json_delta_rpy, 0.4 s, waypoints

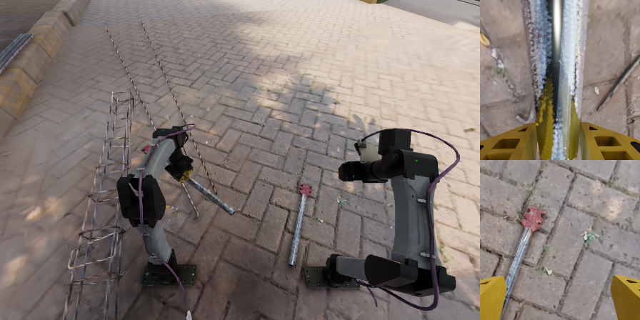R 274 -357 303, 50 -2 -87, -1 -100 2, 70. L 358 294 151, -1 -1 -100, 80 -60 0, 25. Camera -114 43 853, 63 0 -78, 1 -100 0

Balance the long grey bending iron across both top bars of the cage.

{"right": {"position": {"x": -53.9, "y": 65.8, "z": -75.8}, "rotation": {"roll": 0.2, "pitch": -3.3, "yaw": -7.9}, "grip": 0.75}, "left": {"position": {"x": -14.5, "y": 159.0, "z": 38.4}, "rotation": {"roll": -0.3, "pitch": -3.9, "yaw": 26.6}, "grip": 0.00}}
